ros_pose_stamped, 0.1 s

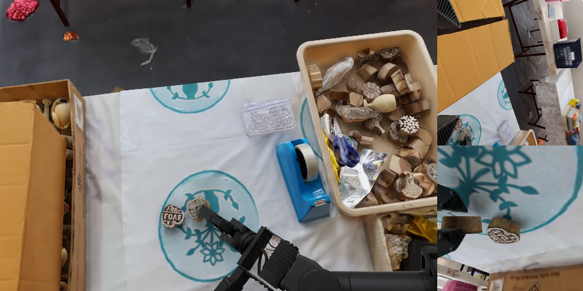R 369 36 43, 57 58 -58, 31 51 80, 23. L 269 430 451, 75 -33 -57, -40 -92 0, 108. Camera 207 10 949, 35 -3 -94, -7 -100 0
right_pose: {position: {x: 0.3692, y: 0.0355, z: 0.0431}, orientation: {x: 0.282, y: 0.844, z: 0.409, w: 0.201}}
right_gripper: {position: 0.0229}
left_pose: {position: {x: 0.2689, y: 0.4304, z: 0.4509}, orientation: {x: 0.868, y: -0.183, z: 0.452, w: 0.094}}
left_gripper: {position: 0.1080}

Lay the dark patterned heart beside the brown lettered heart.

right_pose: {position: {x: 0.3688, y: 0.0351, z: 0.0423}, orientation: {x: 0.283, y: 0.844, z: 0.409, w: 0.200}}
right_gripper: {position: 0.0149}
